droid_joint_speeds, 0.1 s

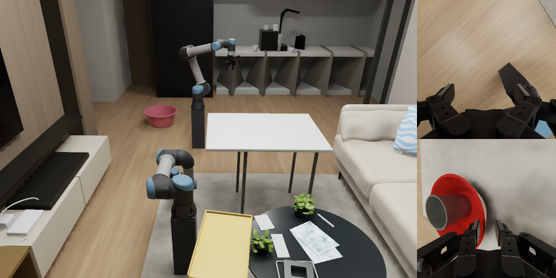R joints -89 5 58 -185 -85 81, -168 -37 -978, -10 53 -84, 16 -83 -54, 24. L joints -204 -113 98 -72 -89 18, 331 857 -190, -3 3 -100, -66 -75 0, 85. Camera 172 -2320 619, -2 89 -45, 100 2 0

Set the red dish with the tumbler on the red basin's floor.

[0.00, -0.18, 0.29, -0.11, 0.00, 0.00, 0.72, 0.00, 0.00, 0.00, 0.00, 0.00, 0.00, 0.00]
